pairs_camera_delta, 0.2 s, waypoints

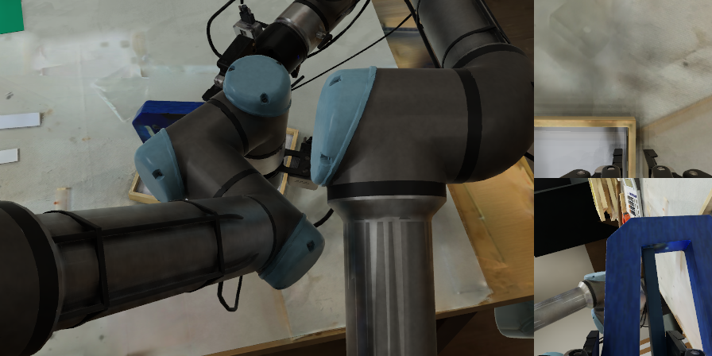R -71 -94 915, -62 70 -36, 23 59 77, 59. L -23 60 963, -5 54 84, -21 82 -53, 20. Camera 872, 5 -53 -84

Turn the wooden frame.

R: position x=+0 y=+0 z=+0 rotation rx=+0.0 ry=+0.0 rz=+0.1 grip=-1 | L: position x=-1 y=-14 z=-42 rotation rx=+0.1 ry=+0.0 rz=-0.2 grip=+2
